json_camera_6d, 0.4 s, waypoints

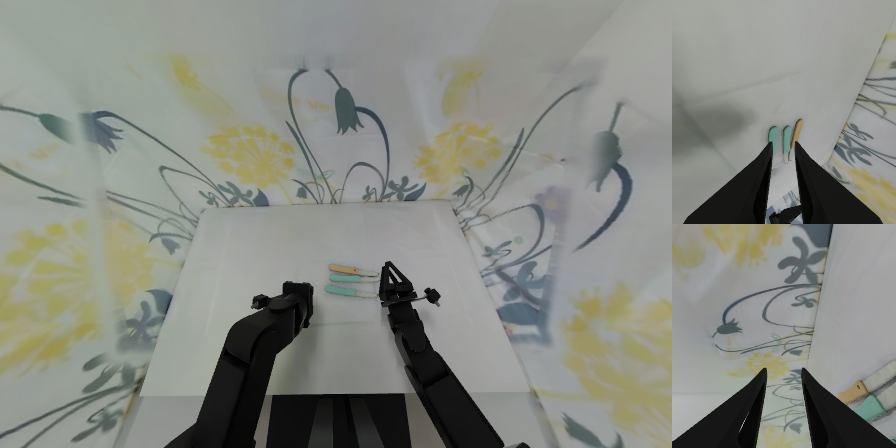R 140 120 512, -18 -85 50, 0 51 86, 39. L -80 189 527, 17 -1 99, 2 -100 -1, 25. Base. Camera 641, 1 -49 -87
{"right": {"position": [0.140, 0.120, 0.512], "rotation": [0.984, -0.150, 0.092, -0.004, 0.506, 0.863], "gripper": 0.039}, "left": {"position": [-0.080, 0.189, 0.527], "rotation": [-0.985, -0.020, 0.171, 0.018, -1.000, -0.014], "gripper": 0.025}, "base": [0.000, 0.000, 0.000]}

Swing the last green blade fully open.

{"right": {"position": [0.140, 0.120, 0.512], "rotation": [0.984, -0.151, 0.093, -0.004, 0.507, 0.862], "gripper": 0.040}, "left": {"position": [-0.086, 0.187, 0.524], "rotation": [-0.985, -0.019, 0.171, 0.018, -1.000, -0.011], "gripper": 0.026}, "base": [0.000, 0.000, 0.001]}
